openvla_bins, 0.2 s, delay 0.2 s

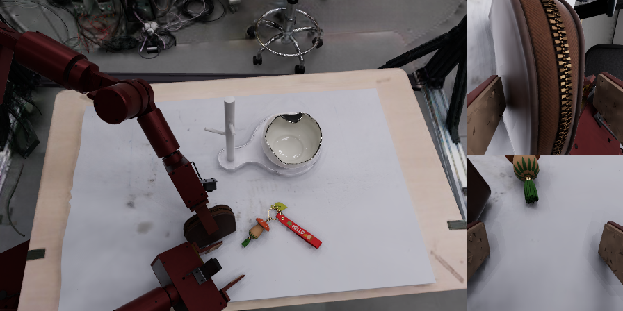R -15 225 690, 67 -16 72, 56 75 -35, 73. L -54 134 671, 43 87 25, 28 14 -95, 57. Camera 736, 1 -43 -90

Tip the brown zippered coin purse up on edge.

128 128 128 128 128 128 254 128 125 131 140 124 129 114
